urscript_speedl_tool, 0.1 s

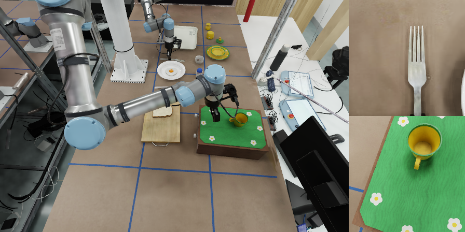R 197 744 532, 17 98 11, 19 8 -98, 87. L -38 987 1289, 0 100 1, -15 1 -99, 12. Camera 1003, 0 82 57, 100 0 0

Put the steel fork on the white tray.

speedl(in_tool([0.000, 0.000, 0.000, 0.00, 0.00, 0.00]), a=5) # right
rq_move(1) # right
speedl(in_tool([0.016, -0.084, -0.175, 0.00, 0.00, 0.00]), a=5) # left
rq_move(254) # left
